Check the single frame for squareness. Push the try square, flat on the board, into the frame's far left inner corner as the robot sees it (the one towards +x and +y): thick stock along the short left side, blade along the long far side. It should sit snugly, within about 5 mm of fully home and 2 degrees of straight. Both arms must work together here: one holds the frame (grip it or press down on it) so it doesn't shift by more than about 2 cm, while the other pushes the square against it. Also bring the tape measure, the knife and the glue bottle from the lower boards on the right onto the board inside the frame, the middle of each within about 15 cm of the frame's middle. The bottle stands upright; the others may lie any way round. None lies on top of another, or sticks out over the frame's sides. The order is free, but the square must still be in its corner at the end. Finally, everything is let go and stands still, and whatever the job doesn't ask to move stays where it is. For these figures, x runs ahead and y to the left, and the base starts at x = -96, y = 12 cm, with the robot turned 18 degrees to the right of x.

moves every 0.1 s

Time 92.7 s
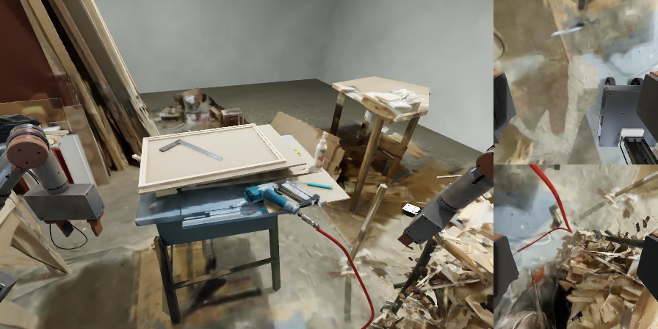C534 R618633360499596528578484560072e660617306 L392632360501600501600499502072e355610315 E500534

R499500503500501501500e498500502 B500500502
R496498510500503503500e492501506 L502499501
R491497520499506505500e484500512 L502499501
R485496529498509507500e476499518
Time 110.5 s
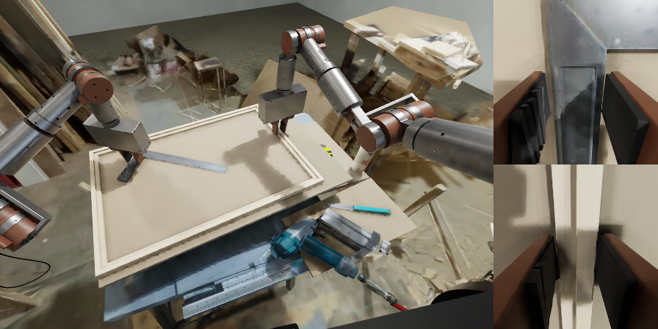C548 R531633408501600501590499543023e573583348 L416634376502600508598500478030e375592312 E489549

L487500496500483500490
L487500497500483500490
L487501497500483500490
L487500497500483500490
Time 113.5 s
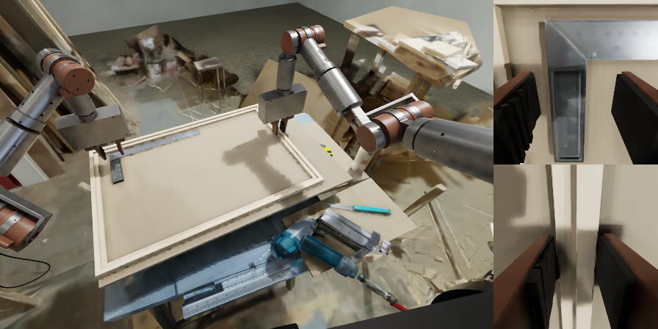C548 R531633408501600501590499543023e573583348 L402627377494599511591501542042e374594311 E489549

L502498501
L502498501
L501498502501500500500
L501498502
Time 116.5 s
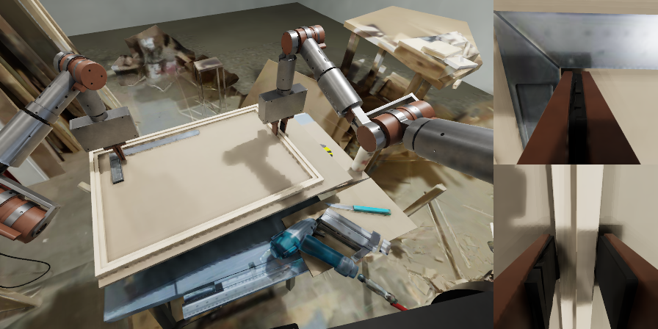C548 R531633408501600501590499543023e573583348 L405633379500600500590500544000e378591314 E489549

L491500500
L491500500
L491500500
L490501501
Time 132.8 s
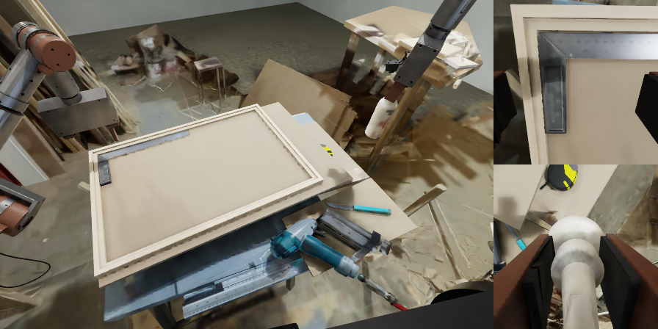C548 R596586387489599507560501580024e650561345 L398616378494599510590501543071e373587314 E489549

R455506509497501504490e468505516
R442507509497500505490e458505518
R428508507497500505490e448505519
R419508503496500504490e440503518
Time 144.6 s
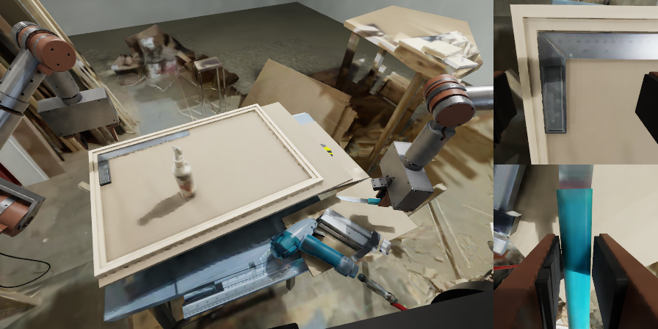C549 R595635338500600501514499599017e668540330 L398616378494599510590501543071e373587314 E489549

R500487500
R500487501
R499487501e501489496
R499486500e500488496
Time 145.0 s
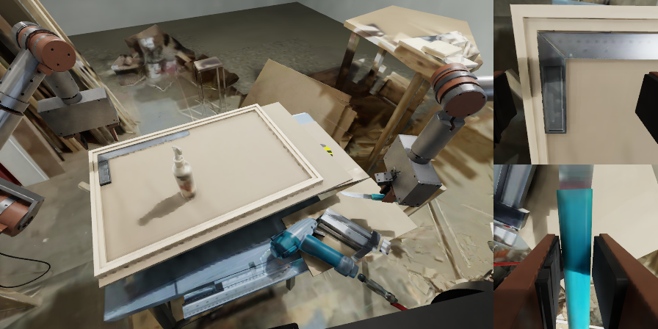C549 R595629338500600501514499599017e669537328 L398616378494599510590501543071e373587314 E489549

R500486501
R500492501
R500498501
hold
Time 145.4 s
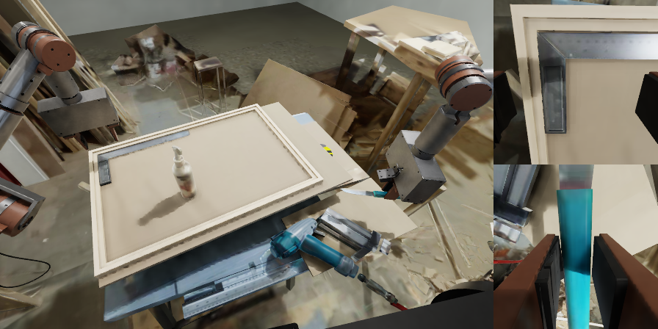C549 R595627338500600501514499599017e669535328 L398616378494599510590501543071e373587314 E489549

hold
R498500504e499500501
R493498515502500500490e493499507
R487494530506501499490e485498513
R479491543508502499490e477498520
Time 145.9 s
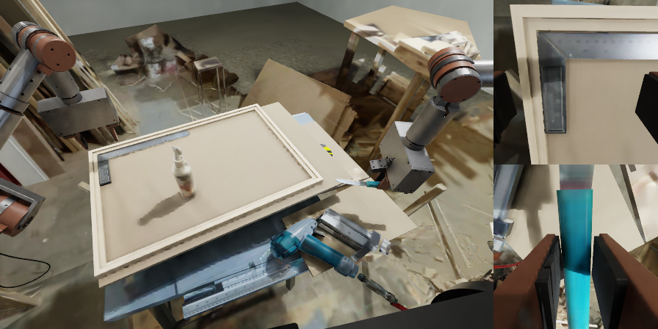C549 R591625348501600507515493599017e664535332 L398616378494599510590501543071e373587314 E489549

R470488552509502499490e469499525
R460485560511502500490e460500529
R449482562511503501490e453502531
R440480561511504502490e445505531
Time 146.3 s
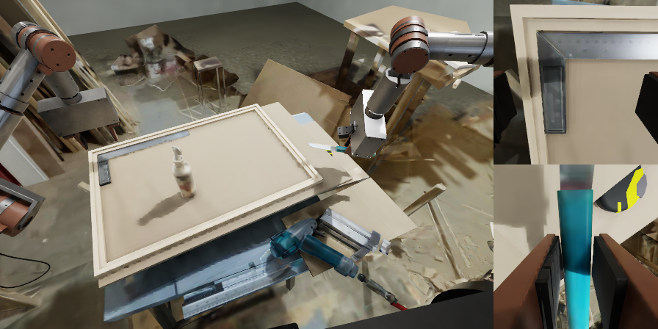C549 R573617374501597523519477595017e646535344 L398616378494599510590501543071e373587314 E489549

R433480557510505503490e440508529
R426481548508506504490e434512526
R420484539505506506490e429516521
R419489527502507507490e428519515
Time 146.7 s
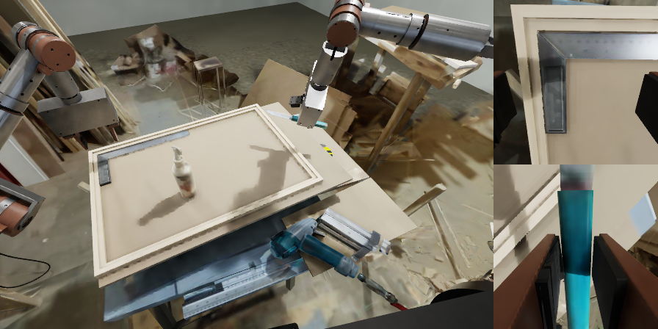C548 R541609395497594534530469590017e618541354 L398616378494599510590501543071e373587314 E489549

R419494516500509506490e424522509
R421501504497509506490e424524502
R426509493494509505490e427526495
R433517482492509504490e431526489
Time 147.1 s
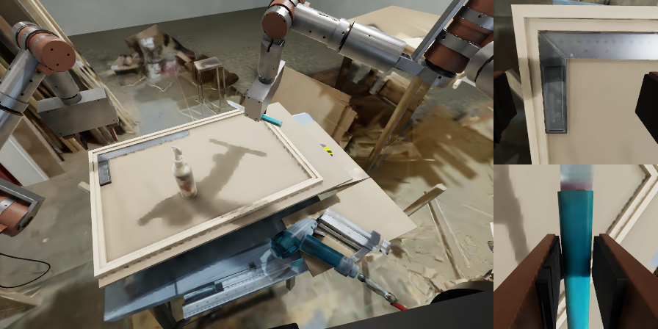C548 R510609397495595530546476586017e587550355 L397616378494599510590501543071e372587314 E489549

R441523473490508503490e438524484
R449526467488508501490e443523480
R456528460487508500490e447521478
R466527459488506499490e457518478
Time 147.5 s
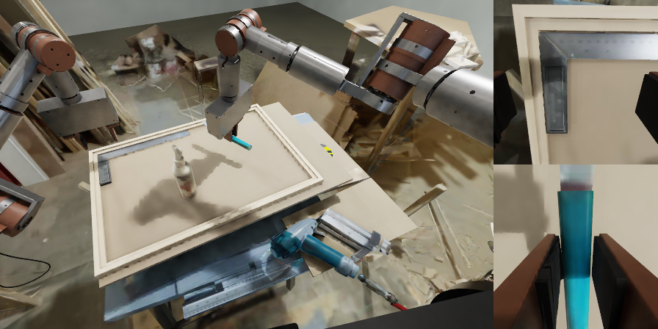C548 R489620384496599514556491582017e564559347 L397616378494599510590501543071e372587314 E489549

R472526460489505498490e463515478
R479521465491504498490e471511481
R486516472493502498490e479508485
R493509484496501498490e488504491
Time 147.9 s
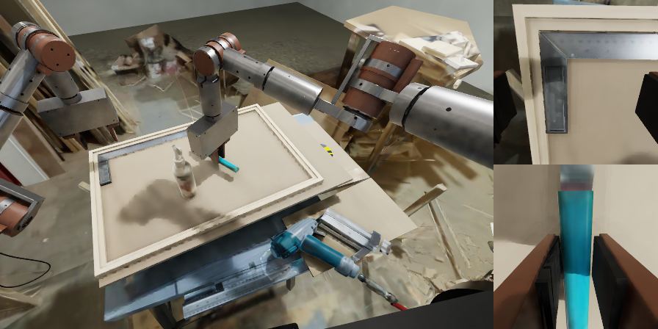C548 R481628371500600502560499580017e553564341 L397616378494599510590501543071e372587314 E489549

R497503494e495501496
hold
hold
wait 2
R500506501
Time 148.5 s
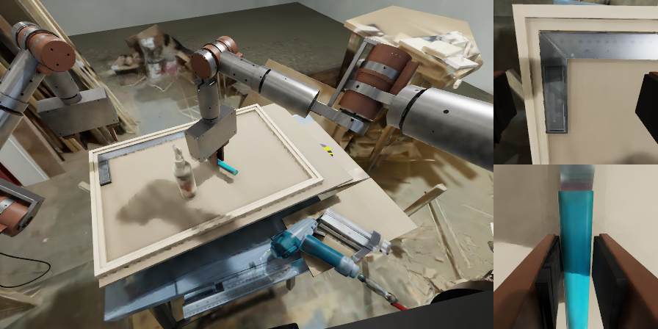C548 R481629370500600501560499580017e551564340 L397616378494599510590501543071e372587314 E489549

R500512501
R500510500
R500508500
R500506500
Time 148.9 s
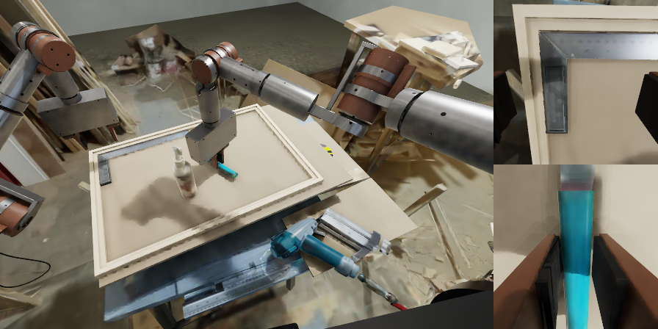C548 R481632370500600501561499580017e551566339 L397616378494599510590501543071e372587314 E489549

R500506500
R500503500500500501514
R500501500500500501511
hold
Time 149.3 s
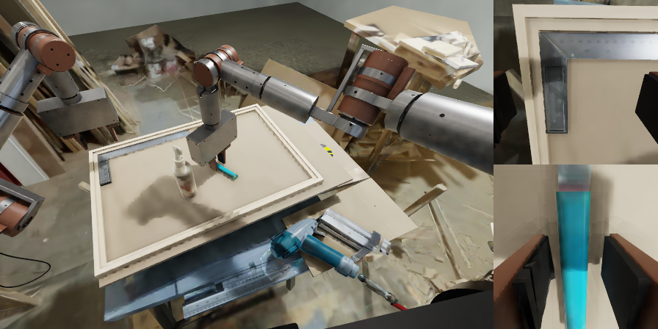C548 R481634370500600501560499580028e552567340 L397616378494599510590501543071e372587314 E489549

hold
hold
hold
R500495500500500500512
R500490500500500500512
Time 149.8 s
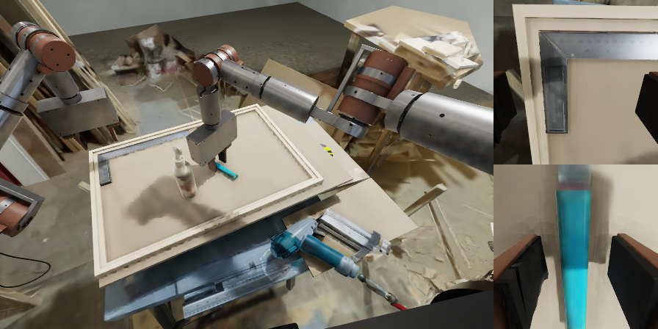C548 R481633370500600501560499580038e552566340 L397616378494599510590501543071e372587314 E489549

R500489500
R500489500
R500489500
R500488500
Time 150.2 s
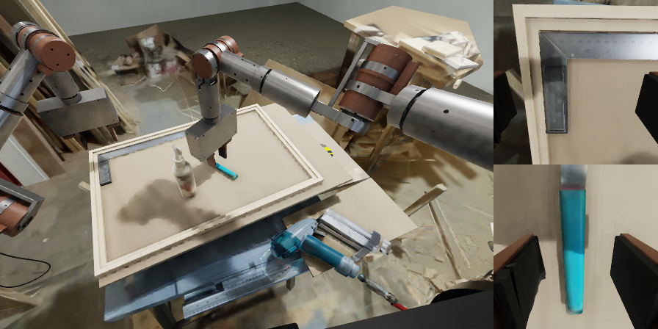C548 R481628370500600501560499580040e552564340 L397616378494599510590501543071e372587314 E489549

R500488500500500500532
R500488501500500500532
R500493501500500500512
hold
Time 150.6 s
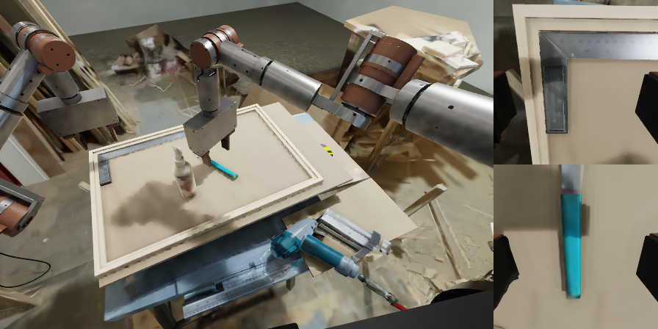C548 R481624371500600502560499580072e552562341 L397616378494599510590501543071e372587314 E489549

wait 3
R502500502500501500500e502501502
R510500510500504502500e512505508
R521501520499508503500e526510516
R533502529499511504500e537513521
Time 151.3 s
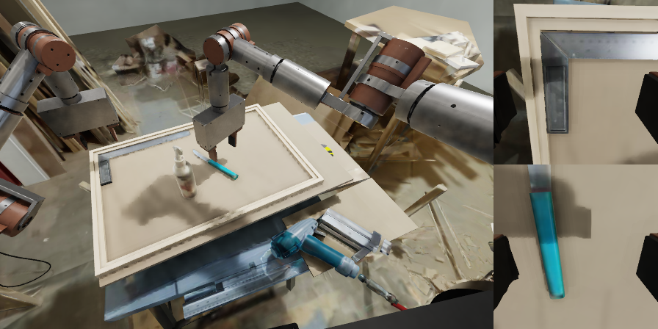C548 R487624376496600501567502574072e560564345 L397616378494599510590501543071e372587314 E489549

R545502534501513505500e550517524
R558502538501516505500e562520524
R568503538502517504500e569520520
R576503533503518503500e574519515
